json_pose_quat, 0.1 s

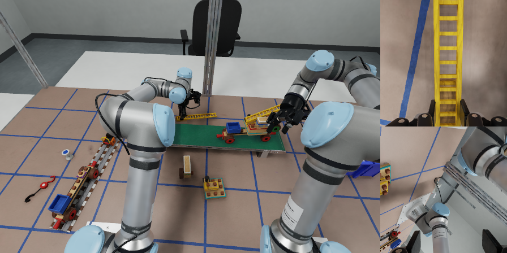R 414 -255 316, -79 52 -34, -58 -43 69, 72. L 728 151 56, -2 7 -100, -97 -24 0, 31. Camera -110 57 897, 67 3 -74, 6 -100 1
{"right": {"position": [0.414, -0.255, 0.316], "rotation": [0.070, 0.625, -0.530, -0.569], "gripper": 0.072}, "left": {"position": [0.728, 0.151, 0.056], "rotation": [0.023, -0.787, 0.615, 0.031], "gripper": 0.031}}

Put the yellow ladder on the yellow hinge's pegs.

{"left": {"position": [0.729, 0.150, 0.060], "rotation": [0.024, -0.788, 0.615, 0.029], "gripper": 0.000}}
